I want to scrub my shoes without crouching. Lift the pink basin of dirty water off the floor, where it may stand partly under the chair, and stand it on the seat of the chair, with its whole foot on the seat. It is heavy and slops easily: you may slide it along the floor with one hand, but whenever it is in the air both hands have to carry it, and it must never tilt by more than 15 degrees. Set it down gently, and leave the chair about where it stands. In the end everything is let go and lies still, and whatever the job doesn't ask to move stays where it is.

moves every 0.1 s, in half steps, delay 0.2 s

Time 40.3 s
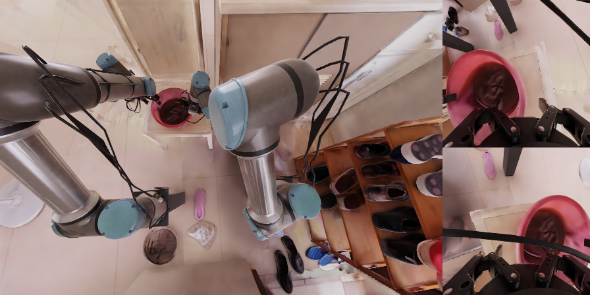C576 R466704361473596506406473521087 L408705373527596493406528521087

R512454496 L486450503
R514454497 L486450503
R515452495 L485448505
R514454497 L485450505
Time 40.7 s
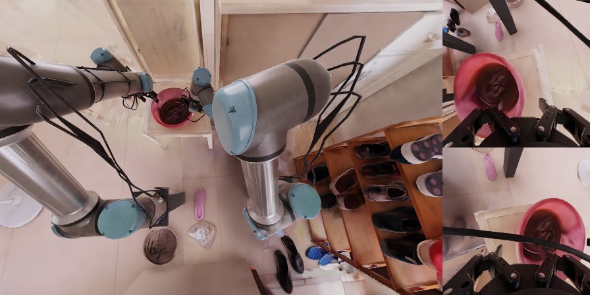C576 R467699361473596506406473521087 L407700373527596493406528521088

R513454494 L485450505
R512454496 L485448505
R512454496 L485448505
R512454496 L487450506
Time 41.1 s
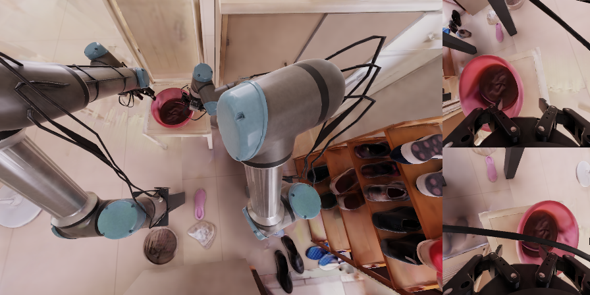C576 R469694360473596506406473521087 L405694374527596493406528521088

R510466497 L490460505
R508476497 L492472503
R505486498 L495482502
R503494497 L497488501
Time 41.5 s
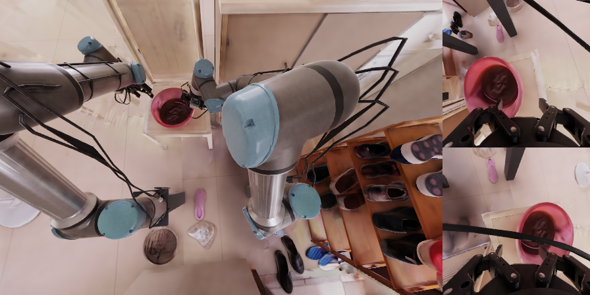C576 R470688360473596506406473521087 L404689374527596493406528521088

L499492502
L499494502
hold
hold
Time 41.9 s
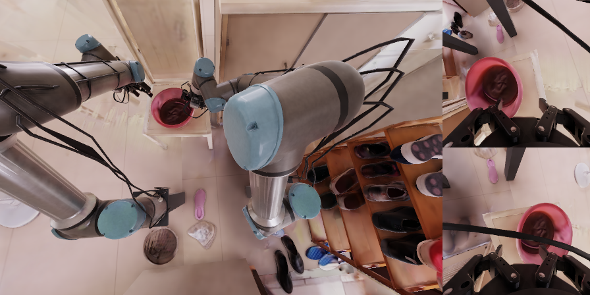C576 R471687360473596506406473521087 L403687374527596493406528521088

hold
hold
hold
hold
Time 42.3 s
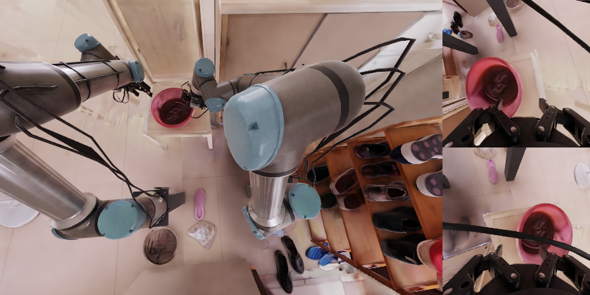C576 R471687360473596506406473521087 L403687374527596494406528521088

hold
hold
hold
hold
